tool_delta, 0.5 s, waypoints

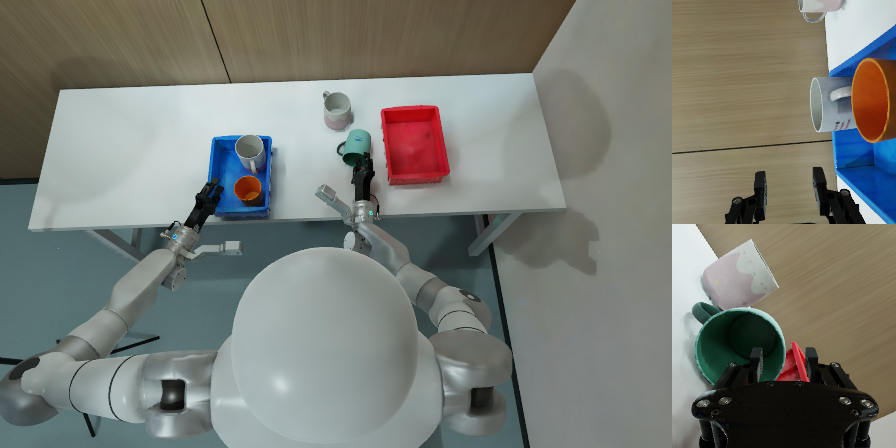R 75 1110 629, 2 -5 100, 50 -87 -6, 37. L -318 1018 499, 39 4 92, 1 100 -4, 37. Camera 1184, 0 93 36, 100 0 0

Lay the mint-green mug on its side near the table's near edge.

R499499522500500500501 L500500500500500500501
